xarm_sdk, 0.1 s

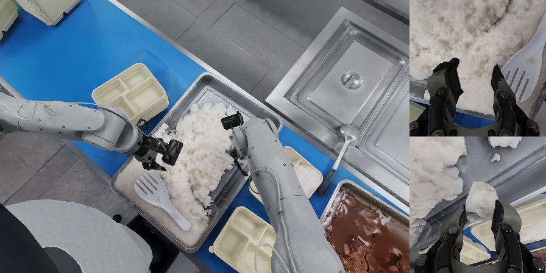R 494 -91 93, 8 0 -100, 85 -52 7, 38. L 294 91 143, 17 -50 -85, -95 -32 -1, 43. Camera 263 -96 902, 22 18 -96, 63 -77 0
right.set_servo_cartesian([493.8, -90.8, 92.7, 175.9, -2.4, 58.8])
right.set_gripper_position(270)
left.set_servo_cartesian([294.3, 90.6, 142.8, -179.5, -32.2, -71.8])
left.set_gripper_position(305)

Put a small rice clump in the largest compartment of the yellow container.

right.set_servo_cartesian([456.7, -128.5, 104.2, 176.3, -2.6, 63.3])
right.set_gripper_position(252)
left.set_servo_cartesian([294.1, 90.4, 142.8, -179.6, -32.3, -71.8])
left.set_gripper_position(312)
